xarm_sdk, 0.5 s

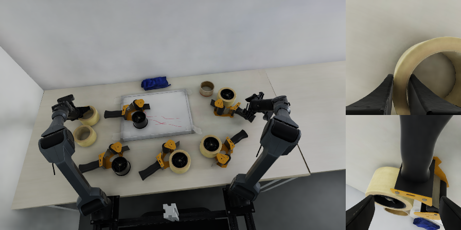R 417 -431 103, 50 35 -79, -74 65 -19, 73. L 471 467 51, 28 10 -95, 33 -94 0, 16. Camera -114 -22 1001, 50 -3 -87, -9 -100 -2
right.set_servo_cartesian([417.1, -431.4, 102.9, -166.7, 35.5, -123.3])
right.set_gripper_position(621)
left.set_servo_cartesian([471.4, 467.4, 51.0, -179.8, -17.5, 19.4])
left.set_gripper_position(135)

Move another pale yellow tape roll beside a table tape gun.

right.set_servo_cartesian([417.1, -431.2, 102.8, -166.7, 35.5, -123.3])
right.set_gripper_position(626)
left.set_servo_cartesian([474.7, 469.5, 112.0, -179.6, -18.3, 19.4])
left.set_gripper_position(0)
